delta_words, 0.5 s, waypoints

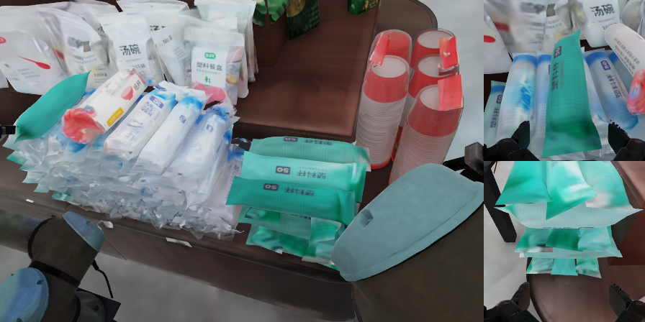R 290 688 404, -64 74 23, 35 1 94, 88. L -678 492 594, 30 71 63, 90 0 -43, 87. Camera 965, -13 77 63, 99 17 0

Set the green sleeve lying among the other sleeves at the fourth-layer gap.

R right 0 L right 20 down 49 away 40 open 1
